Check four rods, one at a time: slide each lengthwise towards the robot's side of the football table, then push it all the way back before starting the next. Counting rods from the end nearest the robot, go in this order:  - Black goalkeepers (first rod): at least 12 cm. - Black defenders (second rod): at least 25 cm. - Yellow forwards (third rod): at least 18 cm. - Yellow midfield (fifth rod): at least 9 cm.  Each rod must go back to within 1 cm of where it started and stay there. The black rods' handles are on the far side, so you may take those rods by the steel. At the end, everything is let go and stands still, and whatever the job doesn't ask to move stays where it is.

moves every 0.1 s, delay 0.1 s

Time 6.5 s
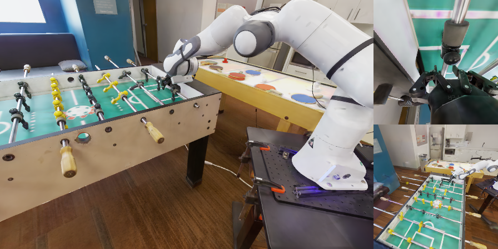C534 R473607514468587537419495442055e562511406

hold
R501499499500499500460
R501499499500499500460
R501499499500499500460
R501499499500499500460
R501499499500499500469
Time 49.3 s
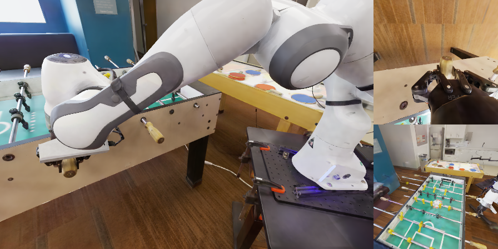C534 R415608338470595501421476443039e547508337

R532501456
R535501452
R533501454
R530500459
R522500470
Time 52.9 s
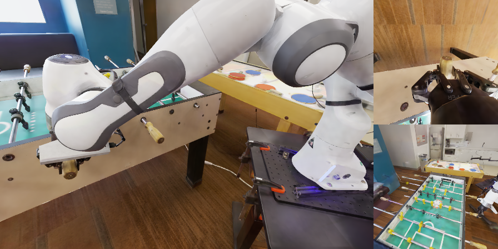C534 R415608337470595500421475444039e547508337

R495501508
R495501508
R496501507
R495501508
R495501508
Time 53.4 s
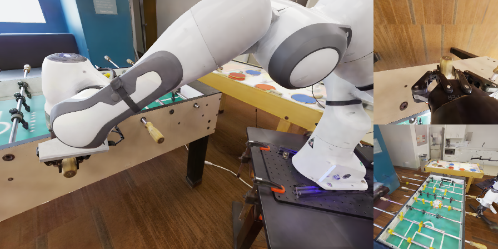C534 R415608339471596500421476444039e547509338

R495501508
R495501508
R494501508
R494501508
R494501509
R494501508
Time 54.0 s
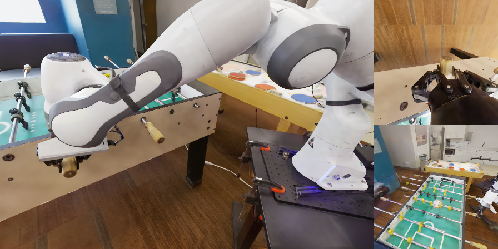C534 R415608339471596499421476444039e547509338

R494501509
R494500509502500501539
R494500508502500501539
R495500508502500501539
R496500507502500501531
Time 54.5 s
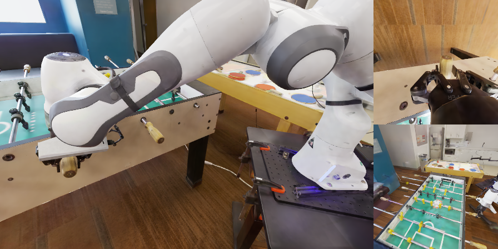C534 R414608340471596500421476444056e547510339

R500493504502499500521
R503484502502499500512
R509465501
R516448502
R522441503
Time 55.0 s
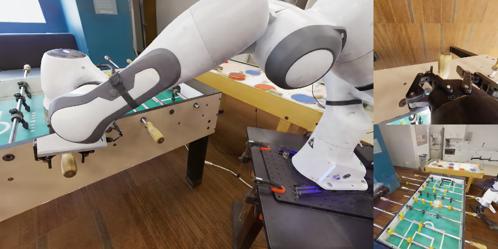C534 R412603341468595500421474444077e547507339

R528442502501499497500
R530460501501499496500
R528479501501499495500
R525493502502499495500
R521500502502498495500
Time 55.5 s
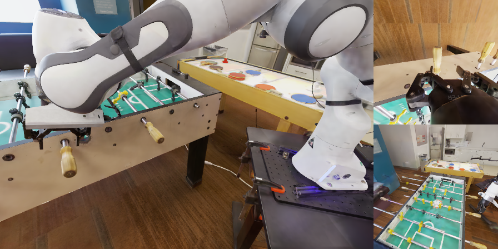C534 R414588341467594499421472445077e551497339

R518501502503498496500
R516498501502498497500
R514497500502499497500
R512497500
R508498501
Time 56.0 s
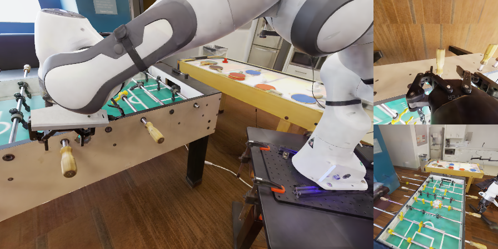C534 R417588341470595501421475444077e552495338

R504500502
R501502502
R499502501
R497502500
R496501499
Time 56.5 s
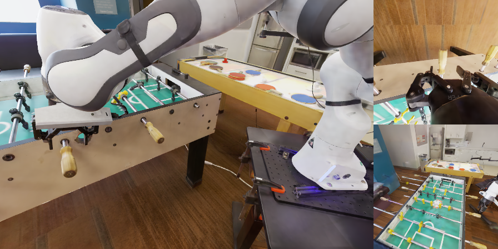C534 R420588342471596501421477444077e553493338

R496500499
R496500499
R496500499
R496500499
R496500499
R496501499
R497501500
R498502500
R498503500
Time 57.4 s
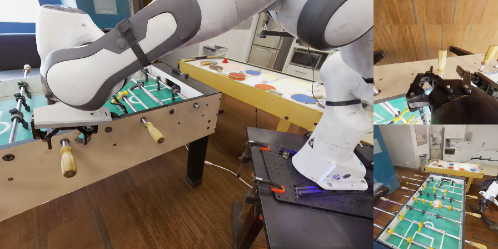C534 R419587341471596501421476443077e553493338

R498502500
R499501500
R499500501
hold
hold
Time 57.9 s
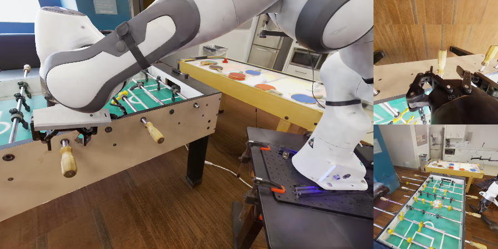C534 R419588341471596501421477443077e553494337

hold
hold
hold
hold
hold
hold
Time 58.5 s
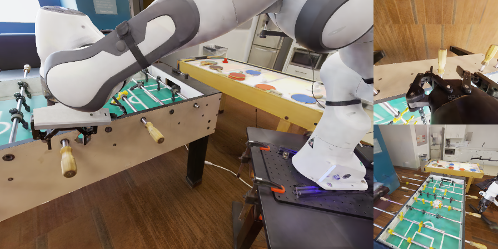C534 R419588342471596501421476443077e553494338

hold
hold
hold
hold
hold
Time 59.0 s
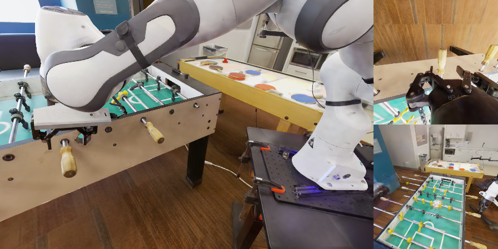C534 R419588342471596501421476443077e553494338

done
